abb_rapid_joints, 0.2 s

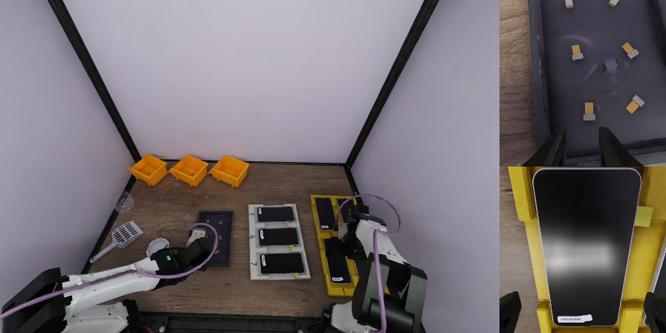R joints -20 86 53 -56 -1 -19, 226 -386 62, 1 0 -100, -2 -100 0, 88. L joints -53 74 34 -23 -26 -40, 227 134 65, 60 -6 -80, -11 -99 -1, 23. Camera -83 -48 859, 69 0 -73, 2 -100 1
T_ROB_R: MoveAbsJ [-20.1,85.6,52.7,-56.3,-0.7,-19.3], vmax, fine, tool0;
T_ROB_R: g_MoveTo 87.6;
T_ROB_L: MoveAbsJ [-53.3,73.8,34.3,-23.0,-26.0,-39.6], vmax, fine, tool0;
T_ROB_L: g_MoveTo 22.6;

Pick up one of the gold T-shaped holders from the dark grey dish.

T_ROB_R: MoveAbsJ [-20.1,86.1,53.1,-57.3,-0.7,-19.4], vmax, fine, tool0;
T_ROB_L: g_MoveTo 21.7;
